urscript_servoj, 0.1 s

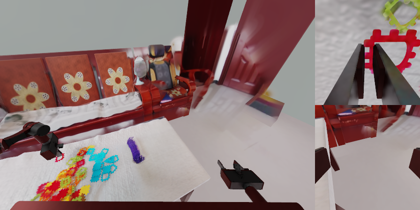R joints 70 -73 -80 -115 22 29 -2, 416 -425 127, 92 -1 -39, -1 -100 0, 92. L joints -110 -35 124 -85 -57 78 43, 502 699 65, 2 1 -100, -84 -53 -3, 8. Torso joints 438. Base. Camera 88 0 793, 81 0 -58, 0 -100 0
servoj([1.2155, -1.2677, -1.3926, -2.0086, 0.3795, 0.5117, -0.0343]) # right
rq_move(1) # right
servoj([-1.9277, -0.6130, 2.1691, -1.4800, -0.9904, 1.3575, 0.7472]) # left
rq_move(232) # left
set_torso([0.438])
set_base([0.000, 0.000, 0.0000])

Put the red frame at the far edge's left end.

servoj([-1.9968, -0.6603, 2.1269, -1.2939, -0.9822, 1.3482, 0.6634]) # left
rq_move(255) # left
